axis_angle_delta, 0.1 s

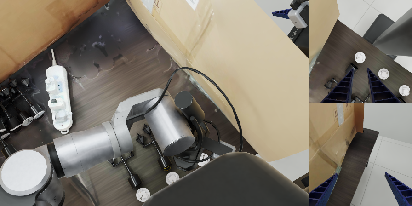R 349 -407 234, 76 33 -56, 41 -91 1, 103. L 170 -136 103, -34 -26 -90, -61 79 0, 30. Camera 158 9 1013, 20 -12 -97, -49 -87 0

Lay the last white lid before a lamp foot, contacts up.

left position: 0.2 0.0 0.7; rotation: -0.74 -0.67 0.04 0.3; gripper: 2.9
